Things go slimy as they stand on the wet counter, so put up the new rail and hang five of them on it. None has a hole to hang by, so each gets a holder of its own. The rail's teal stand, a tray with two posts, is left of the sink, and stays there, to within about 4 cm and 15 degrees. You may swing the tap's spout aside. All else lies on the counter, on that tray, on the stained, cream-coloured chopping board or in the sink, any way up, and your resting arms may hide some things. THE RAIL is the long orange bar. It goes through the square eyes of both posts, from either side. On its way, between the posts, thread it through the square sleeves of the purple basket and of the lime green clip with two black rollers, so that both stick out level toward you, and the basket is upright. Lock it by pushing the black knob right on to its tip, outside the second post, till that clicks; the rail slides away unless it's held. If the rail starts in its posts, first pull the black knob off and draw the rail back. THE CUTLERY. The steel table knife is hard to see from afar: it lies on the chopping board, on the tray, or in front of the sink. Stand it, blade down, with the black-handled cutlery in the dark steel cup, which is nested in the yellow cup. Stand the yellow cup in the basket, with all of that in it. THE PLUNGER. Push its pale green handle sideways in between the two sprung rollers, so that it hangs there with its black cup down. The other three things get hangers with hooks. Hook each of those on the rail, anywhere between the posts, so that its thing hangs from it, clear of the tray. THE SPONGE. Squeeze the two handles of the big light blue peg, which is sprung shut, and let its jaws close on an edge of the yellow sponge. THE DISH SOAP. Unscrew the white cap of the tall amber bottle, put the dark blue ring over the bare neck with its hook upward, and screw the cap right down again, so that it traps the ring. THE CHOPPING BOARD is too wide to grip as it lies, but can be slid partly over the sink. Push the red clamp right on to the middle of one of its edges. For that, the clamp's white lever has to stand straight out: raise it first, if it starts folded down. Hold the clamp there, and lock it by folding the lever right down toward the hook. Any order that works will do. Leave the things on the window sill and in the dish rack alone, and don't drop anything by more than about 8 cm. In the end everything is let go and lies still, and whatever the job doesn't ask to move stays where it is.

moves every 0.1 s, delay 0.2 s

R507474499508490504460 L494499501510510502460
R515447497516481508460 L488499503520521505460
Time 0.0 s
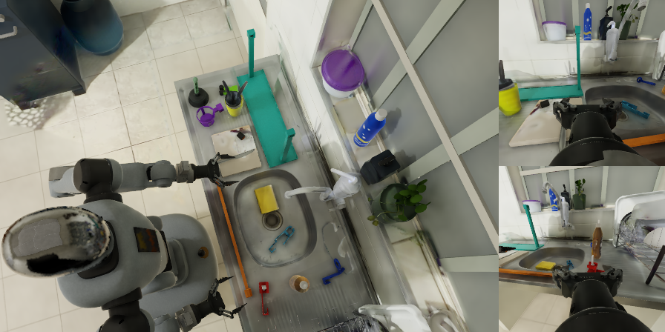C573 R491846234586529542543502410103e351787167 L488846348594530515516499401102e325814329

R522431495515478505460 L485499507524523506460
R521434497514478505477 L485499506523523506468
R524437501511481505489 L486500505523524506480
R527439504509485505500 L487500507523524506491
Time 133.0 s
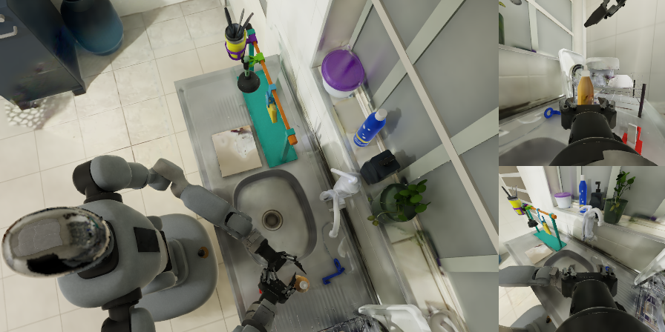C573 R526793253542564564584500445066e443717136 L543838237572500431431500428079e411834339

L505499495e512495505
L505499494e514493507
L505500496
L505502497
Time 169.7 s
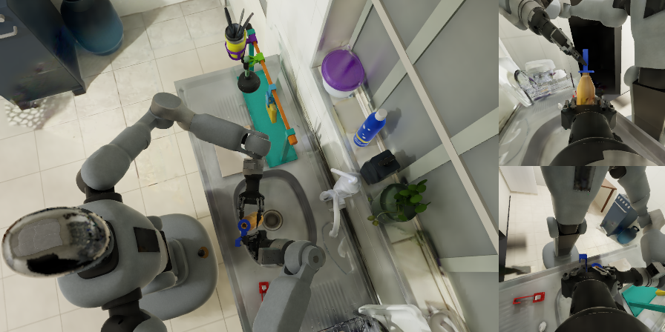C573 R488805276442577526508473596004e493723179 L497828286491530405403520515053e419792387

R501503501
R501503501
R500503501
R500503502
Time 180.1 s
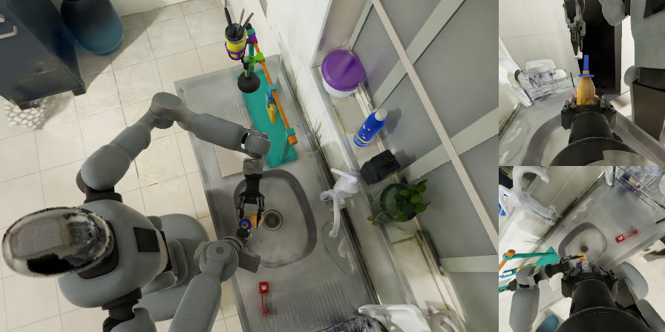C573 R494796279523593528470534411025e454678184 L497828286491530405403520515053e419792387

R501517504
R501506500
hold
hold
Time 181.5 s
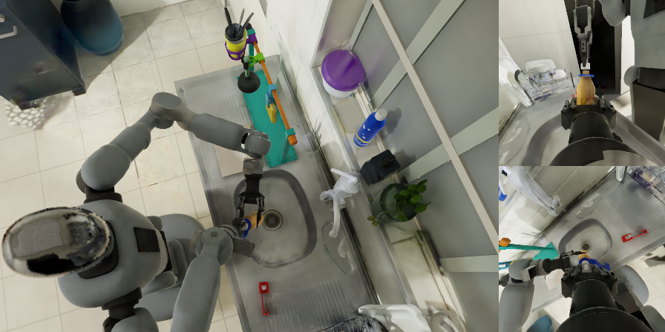C573 R493805285524593527475533409025e461679194 L497828286491530405403520515053e419792387

R501506501
R501507501e511507499
R501506501e512508498
R500503500
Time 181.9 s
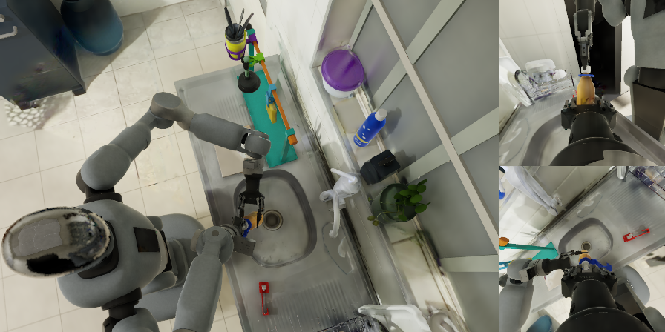C573 R493807286524593527475533409025e463680195 L497828286492530405403520515053e419792387

hold
hold
hold
R500500499503513504490
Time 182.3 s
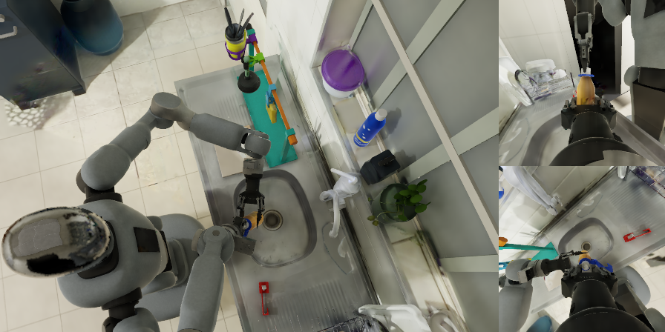C573 R494808287524593527475533409025e466682195 L497828286492531405403520515053e419792387

R500502500507526508490
R501504501508529509490
R501503501507529508490
R500502501507530508490
R500501501508530509490
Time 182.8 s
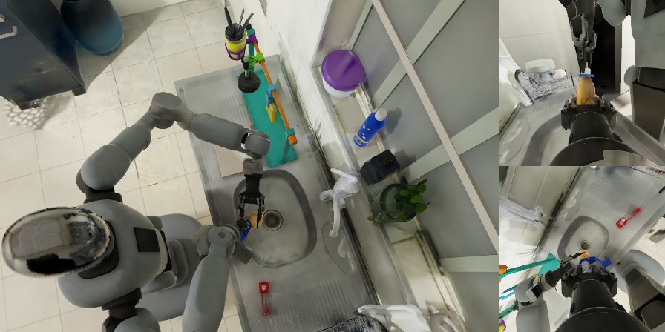C573 R494809286524593527440536428025e469685193 L497828286492531405403520515053e419792387

R501501501508529509490e496495505
R501501502508529508490e488487512
R503499500507529507490
R502499500507529507490
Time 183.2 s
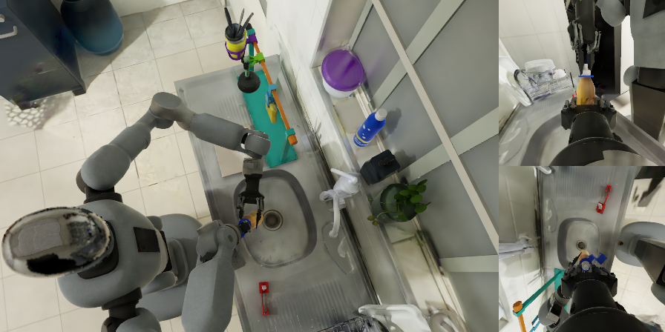C573 R493809286523594527411531468025e471687192 L497828286491531405403519515053e419792387

R502500501507530508490e487487513
R502501502507530508490e484484518
R504500501507530507490
R504500501508529507490 L501499498
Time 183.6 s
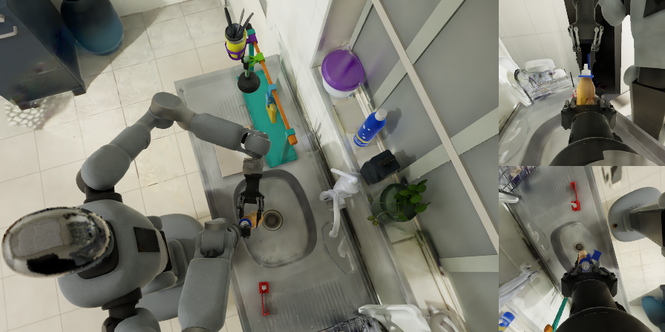C573 R493810286523594526403519514025e468683196 L497828286491531405403519515053e419792387

R503499500508530507490 L500499498
R503498499507530507490 L499499498
R503497499507530507490e505504495 L499499498
R500500500500500500490
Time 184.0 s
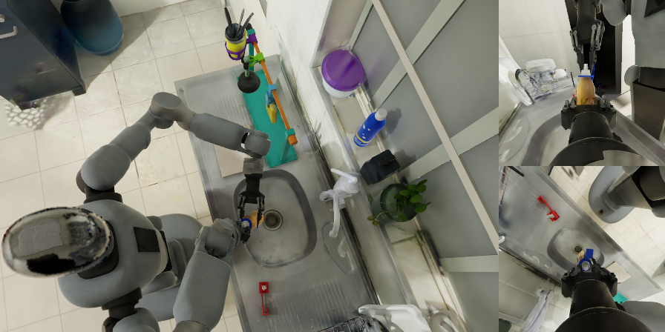C573 R493810287523594526418504558025e465681199 L497828286492531405403519515053e419792387

R500500500500500500490
R499500500502510503490
R501499500501503500490
hold
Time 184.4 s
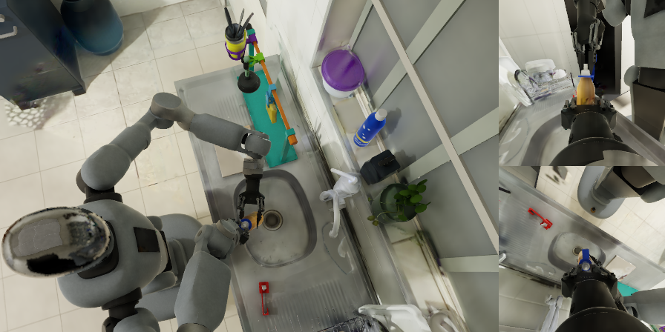C573 R492810286522594526428498570026e466682197 L497828286491530405403520515053e419792387

Re495496504
Re495496504
hold
hold
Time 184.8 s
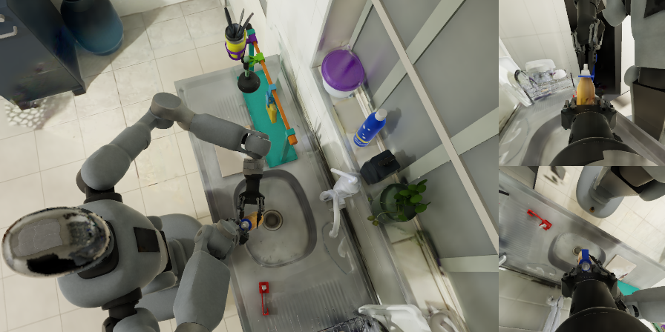C573 R492810286523594526429498570026e466681198 L497828286491530405403520515053e419792387

hold
R501500500500501500514
R501499500500501500513
R501499500500500500511
R500499499e507506493 Le501492504
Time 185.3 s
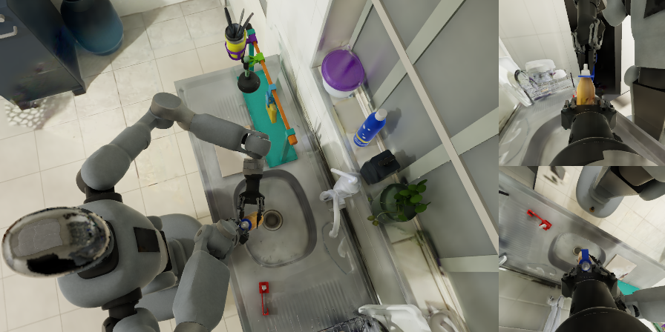C573 R492810286523594526429498571031e465681198 L497828286491530405403520515053e419792387

R495481494e495501479 Le502490505
R489463490 L500502503
R490455489500501499500 L500502501
R491456486500503500500
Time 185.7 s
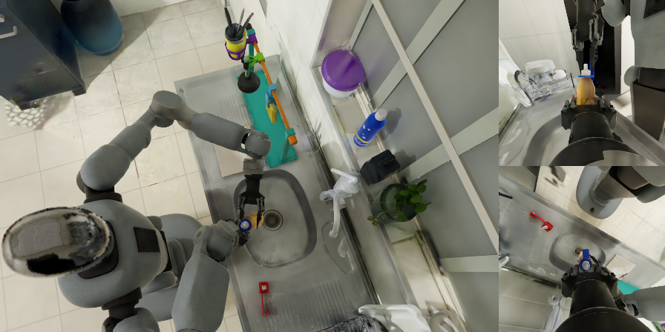C573 R491805284522594525430497571037e464681193 L497827286491530405403520515053e419790388

R497474479499515505489 L508502511496487496490
R503490472498528510489 L516502522492475491490e447494521
R508502467496532511492 L510504529491472492490
R510505466496532509500e496498502 L508499523490473491490
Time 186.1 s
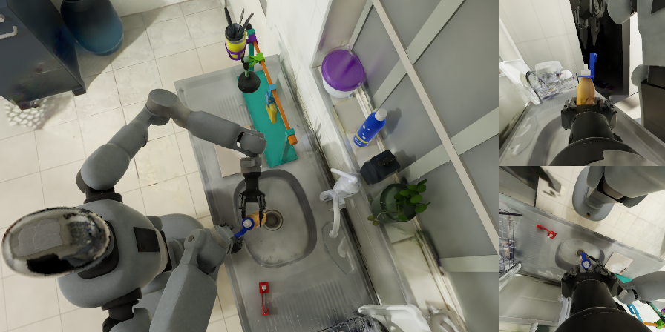C573 R487792277520596521443494582032e451677184 L501828289507526404403525500053e413790391

R510511464496532508500e501501499 L507496523490472492490
R509516464497532508500 L506495526489472493490
R511521461497533507500 L504492527489473493490
R512525460497534507500 L504492528489472494490
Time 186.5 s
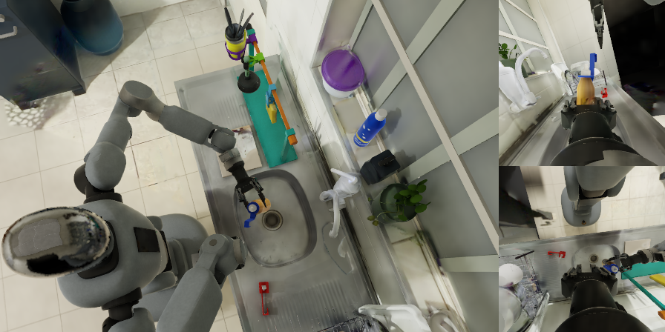C573 R491795262513599508488493599027e449675186 L508828303551510414417533455053e390787397

R513530458498534506500 L502489530489472494490e469503496
R514533458498534505500 L500488530489472495490e473509493
R513539459499534505500e524514491 L500485534489471495490
R514542460499534505500e528519488 L500485534489472495490
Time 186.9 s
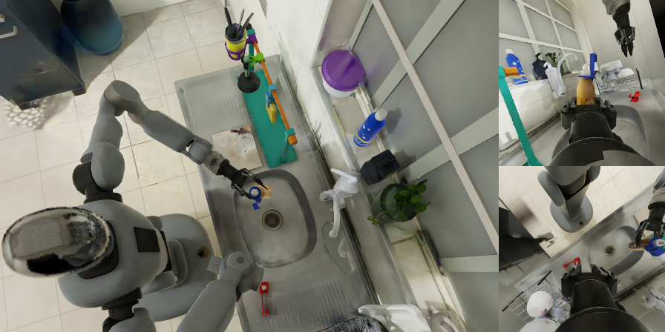C573 R496806246506600500538497592027e452677186 L511826318583493445449530419053e377787396

R513547463500534505500 L499485536488472495490
R514549465501534503500 L499485539488471495490
R512554468501534502500 L498485541489472496490e490533478
R512557472501535502500 L499485544489472496490e493537474
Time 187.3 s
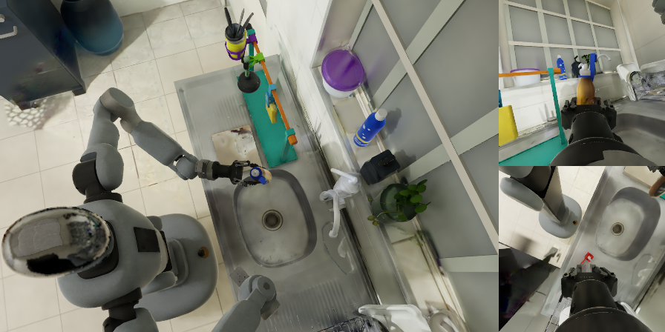C573 R503823230501600499579500562027e463685182 L512821337598482489492518402053e371794392

R510561476501534502500 L500485550489471496490
R510562479502534501500 L501487551489471497490
R503537488501519501500 L503489554490471498490
R499512496500504501500 L506490557492471499490
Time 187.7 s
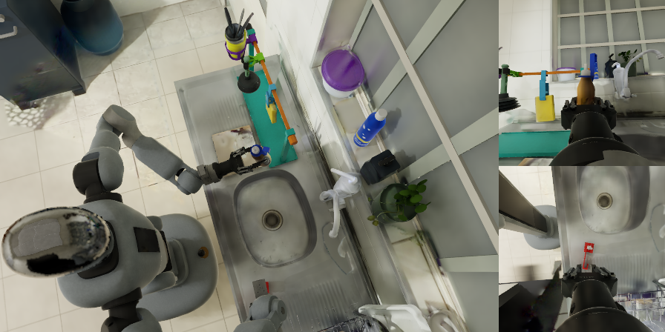C573 R509847220500600501599500515027e476698177 L512817358591480535536502407053e370809381

R502500502e502491516 L508494559493472501490e528537461
Re502489520 L510496559494474502490e533536457
R502499498 L506497535497485501490
L503496509500496499490
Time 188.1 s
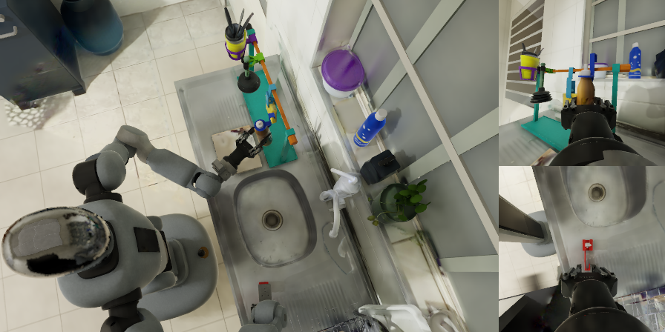C573 R509853218499600502600501505027e480703176 L514815383568488572572492431053e379823368

L501498496
L501496496
L501496496
L501496496
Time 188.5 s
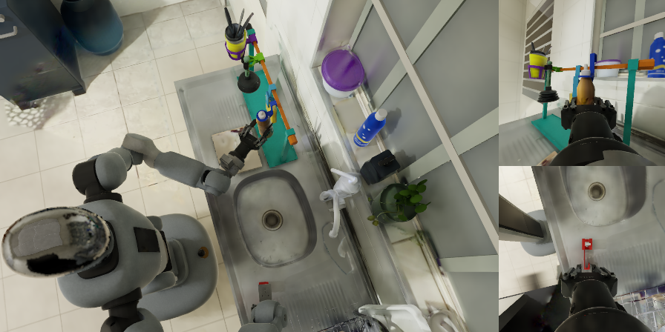C573 R509853218499600501600501505027e480702178 L515815390562491578578491438053e383827363

L501497497
L501497499
L501498500
hold
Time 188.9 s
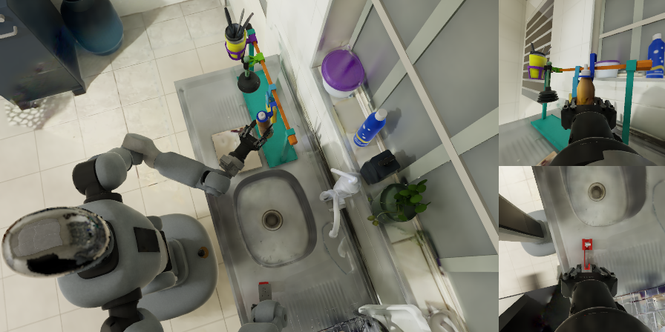C573 R509853218499600501600501505027e480701179 L515815389562490578577491437053e383827363

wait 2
L503500500
L506501501
L506502501
L506503500e500510483
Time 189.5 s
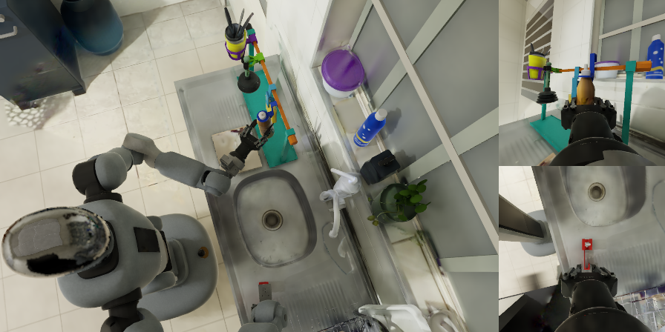C573 R509853218499600501600501505027e480701179 L516814389562489578577491437053e384827362

L507503500e500512480
L503506502
L503505503
L506503502
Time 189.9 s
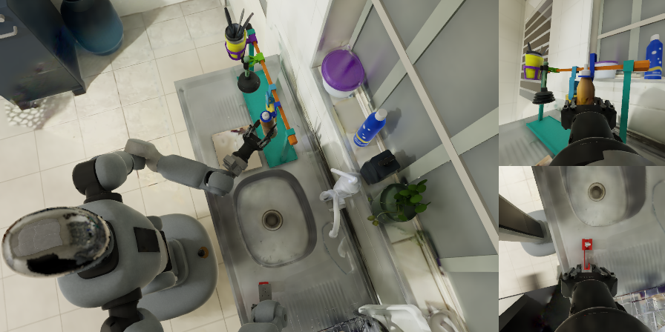C573 R509853218499600501600501505027e480701179 L519814389562489577577491437053e385830358

L506502502e504506489
L505504501e503507487
L504508502
L503507502
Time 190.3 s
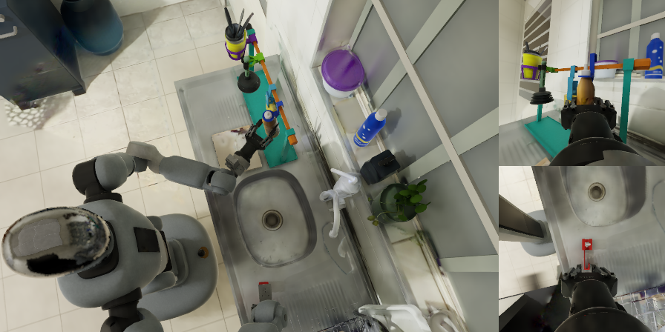C573 R509853218499600501600501505027e480701179 L521814389562489577577491437053e386831356

L502505501
L501507500
L501508500e500504492
L501509499e499504491
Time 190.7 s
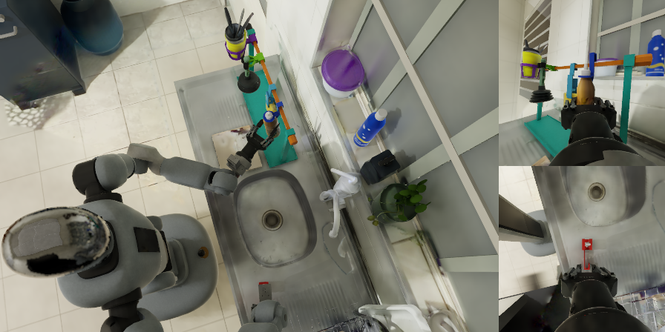C573 R509853218499600501600501505027e480701179 L522816390562489578577491437053e387832354

L500510500
L499509500
L499508500
L500510500
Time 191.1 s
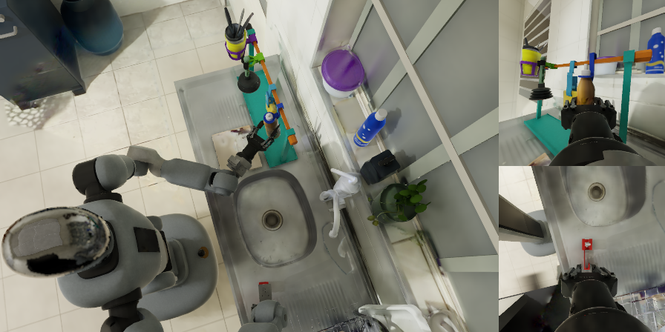C573 R509853218499600501600501505027e480701179 L522819390562489578577491437053e386832352

L500509499
L500510499
L500510499
L499509499
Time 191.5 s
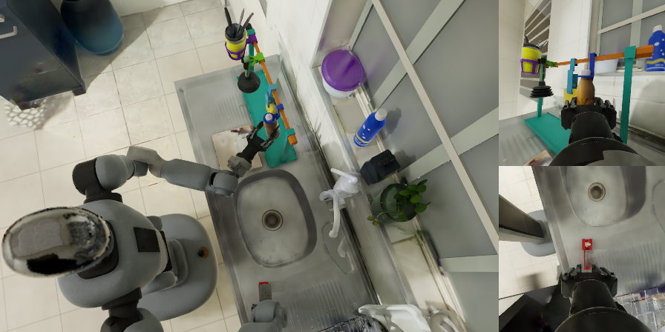C573 R509853218499600501600501505027e480701179 L522821390562489578577491437053e386833352

L499506498
L500505499
L500504499
L500504499
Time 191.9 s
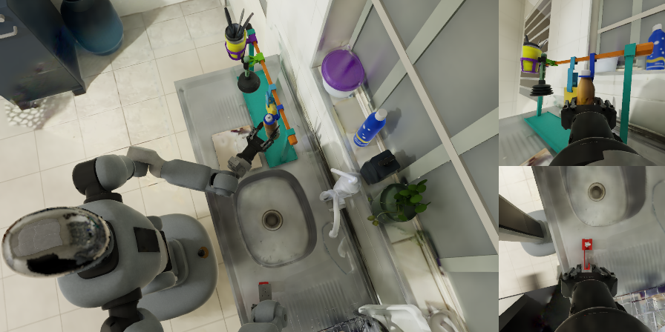C573 R509853218499600501600501505027e481702179 L522823390562489578577491437053e386833352

L500504499
L499504499
L499504500
L499503500
L499503500
L500503500
L500503500
R499512501 L499503500499500500524
R498523501 L499503500499500500524
R495526501 L499502500500499500520
R497523501499500500500e515512515 L501497500500500500506
R498521501e514510516 L491497486
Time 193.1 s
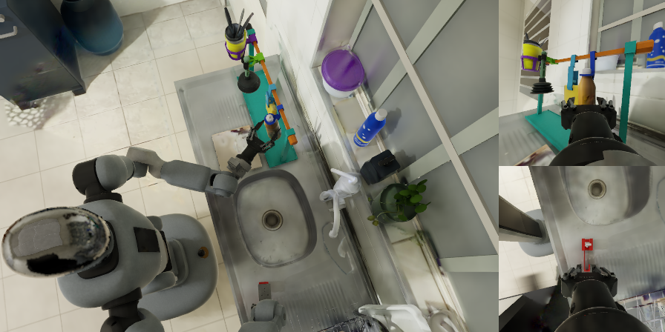C573 R509859218500600501600500505027e484705180 L522824389562490578577491437073e385833351

R498520499 L480496473
R498512499 L475502466500502502515
R499504501 L475501467500504503514e470503485
R500500502501500500473 L480504485501512512510e455488513
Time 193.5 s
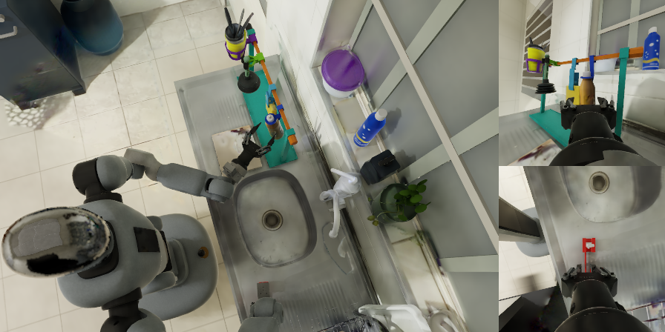C573 R509866218500600500600500505027e488709184 L516824383562490578577492437078e381833351

R500500501500500500473 L486509503501520520500
R500500500500500500484e501496509 L486503514503522520500
Re501496510 L487505509502523520500
L486508509503525520500
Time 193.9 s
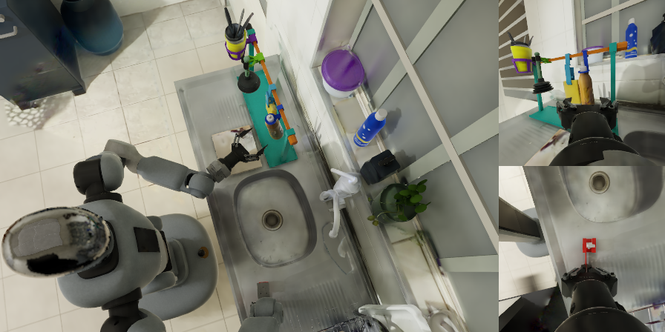C573 R509867218500600501600500505004e489710184 L509829379578505562562508422090e364824360

L485508510504525519500
R499500504500507500497 L485511512504525519500e482408548
R499500508500514500497 L485513512504526518500e493409537
R499500512501515500497 L485513517505525517500
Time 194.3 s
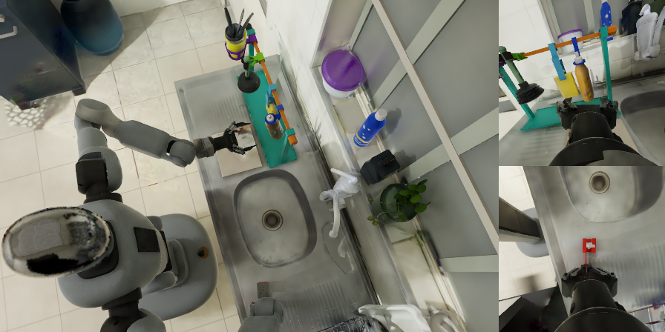C573 R509867218500600500600500502004e489709186 L503835382591530530524523406090e350792385

R499500512501515500497e503499510 L484516519506525518500
R499500512500516500497e503497516 L483516523506525518500
R500500510499515500497 L484514526506524517500
R499501511500515500497 L484513527507524517500
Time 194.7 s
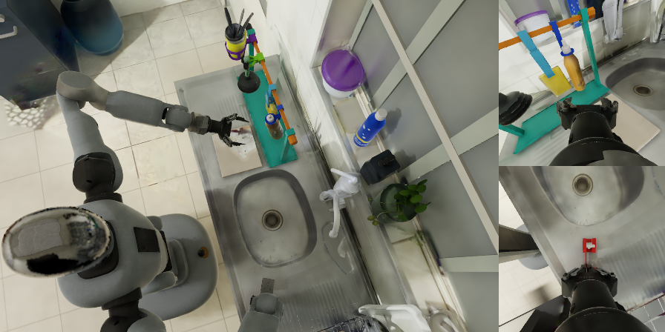C573 R508867222500600501598500479004e490710186 L497841385585553495477529407090e349766394

R500500512501515500497 L484513526507525517500
R500500511501515500497e502495519 L484513527507524517500
R501500511500516500497e503492525 L483514528508524517500
R502500504499508499497 L481517526508524518500
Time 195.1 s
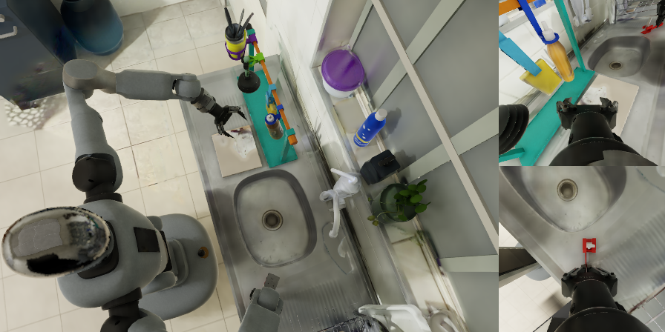C573 R508867226499600501590501456004e491711188 L489847391561574471436525428090e360757399

R502500501 L478520525508523519500
R501500501500500500514e500494516 L475524523509523520500
R501500501500500500513e500493519 L474526521509523520500
R502500499500500499510 L485516513506513512500
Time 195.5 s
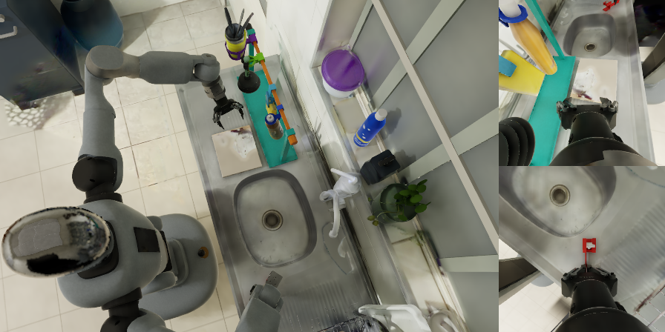C573 R508867228499600501585501447005e491709193 L480854399526589463409510459090e383745403

L496505508502502503500
R501500500507500496500 L497502503
R502500502513500491500 L498501501
R496501498515502491500
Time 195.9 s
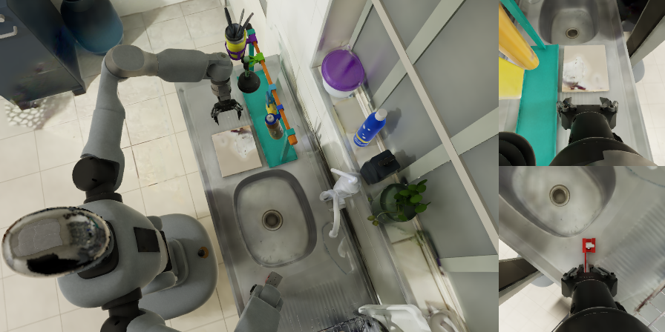C573 R509867229503600505585500448015e490708192 L475859403508594466403499474090e397741403

R494500499516501492500
R495500498516501492500
R497500498516501492500
R496501498516501492500
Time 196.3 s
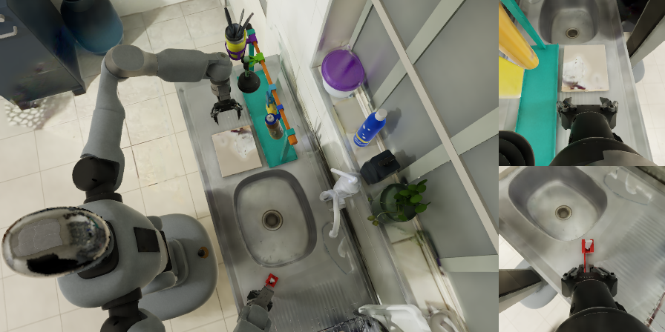C573 R510866230516595525585500448015e487710179 L475860403508594466403499474090e396741403

R497501498515501491500
R496502497515501492500
R496501497516501492500e486528464
R499502496515502492500e484532464
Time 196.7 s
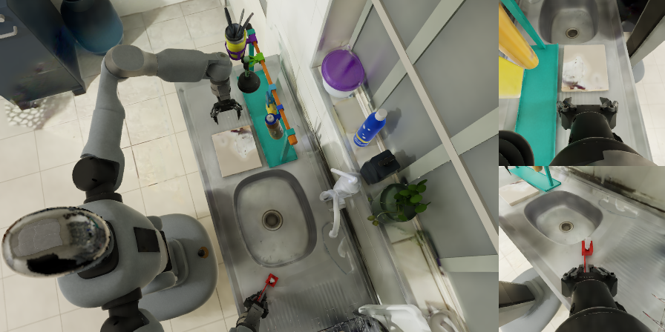C573 R510866230529583547585499448015e482718164 L475860403508594466403499474090e396741403

R499502496515502492500
R499502496509501495500
R498504495e496507493
R500500500500500500485
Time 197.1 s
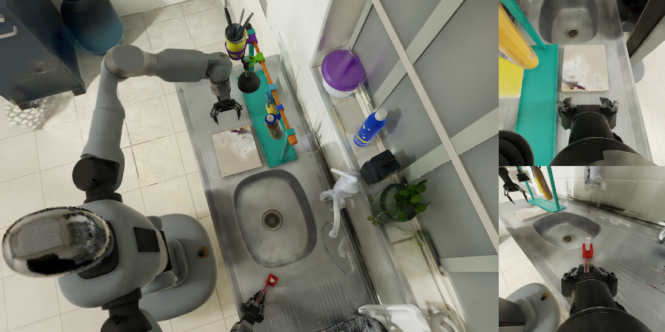C573 R509865230539567563585500447015e476729151 L475860403508594466403499474090e396741403

R500499501500500500485
R500499501500499500492
hold
hold
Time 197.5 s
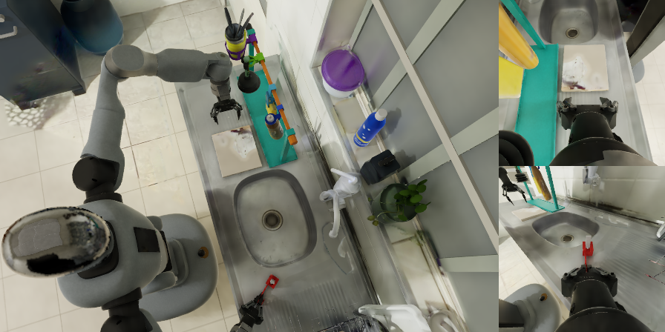C573 R509866229540567563585500447004e475731149 L475860403508594466403499474090e396741403

hold
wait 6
R500482503 L501511499
R499464505 L501521498
R496469530499493500497e493478503 L501521494501500501500
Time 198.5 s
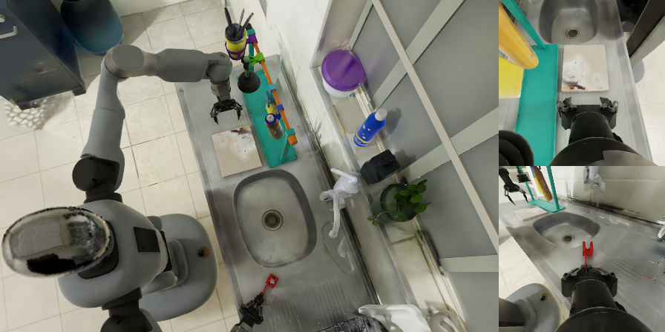C573 R509865230539567563585500447004e475730150 L475860403508594466403499474090e397741403

R492483550498487501497e508494510 L503517492
R493489563499485500497 L505509486
R492495564498484500497 L505503483
R491499564498480500497 L508499474
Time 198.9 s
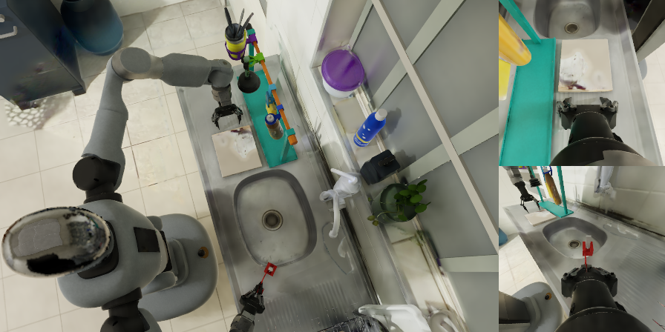C573 R508855243531569566590500457004e476723154 L476868401508594467403499474090e401742402

R492500563499477500497e531506540 L511498467
R494505561499475500497e531511544 L512498461
R495509561498474500497 L512498461
R496517559498477500497 L511498462
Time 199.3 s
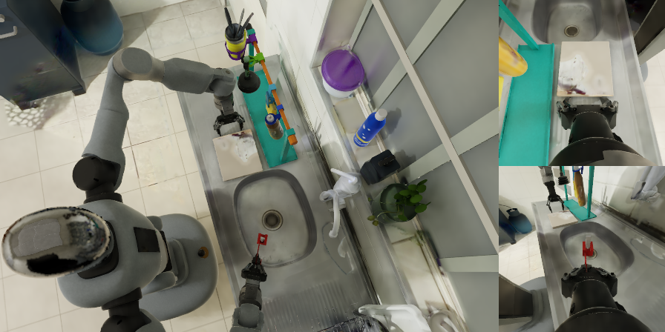C573 R504855269510570570599500486004e489724170 L478869392508594468404499473090e402741402

R496521558499481500497 L511498462
R494526556499485500497 L507498475
R494527557500487499497e516535548 L503498489
R496517533500493500497e508524524 L502499498
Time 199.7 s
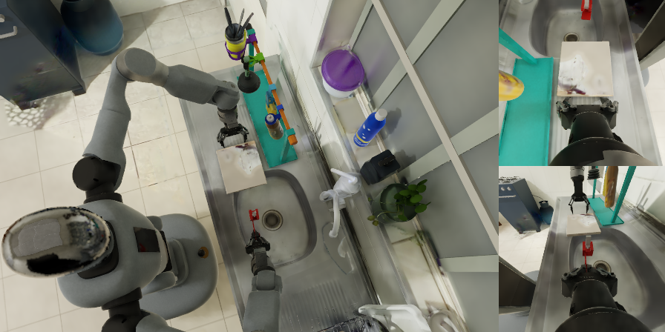C573 R501862293487572568598501518004e500731192 L482869379508594468404499474091e405740401

R500505511 L502499499
R502501500 L502499499
L502499499
L502499499
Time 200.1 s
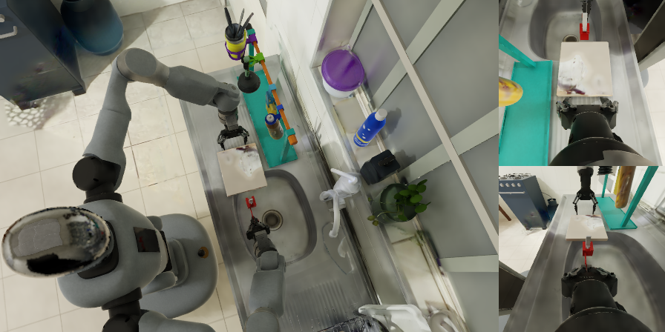C573 R500867304481572567596501527004e504738203 L482869377508594467403499474091e406740401

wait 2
R499500503
R498500505499501499497
R498499506
R496498507
R498499507
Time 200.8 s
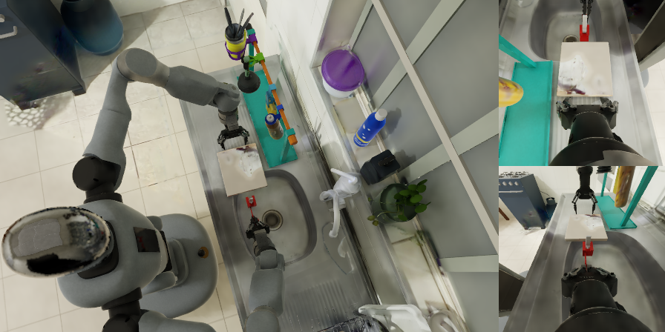C573 R499868305482573566597500525004e504738204 L482868377508594467403499474091e406740401

R498499506499500500497
R498500506
R498499507499501499497e501504498
R499499506e501505496
